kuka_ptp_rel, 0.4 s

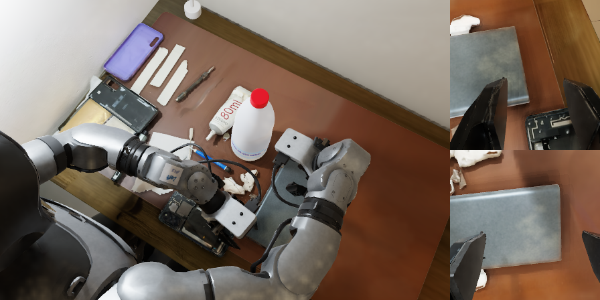R joints -60 -62 47 36 5 7 78, 321 -262 76, 6 22 -97, 99 -16 2, 79. L joints -70 -1 -72 14 -39 42 -22, 158 -215 57, -19 -74 -65, -97 25 1, 46. Camera 88 -199 755, 29 14 -95, 45 -89 1

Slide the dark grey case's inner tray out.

R: PTP_REL {A1 -4.29, A2 1.74, A3 7.53, A4 4.11, A5 0.20, A6 -2.73, A7 -1.34}
R: GRIP(79.8)
L: PTP_REL {A1 0.26, A2 -0.95, A3 -0.49, A4 1.40, A5 0.41, A6 -0.72, A7 0.03}
L: GRIP(46.0)
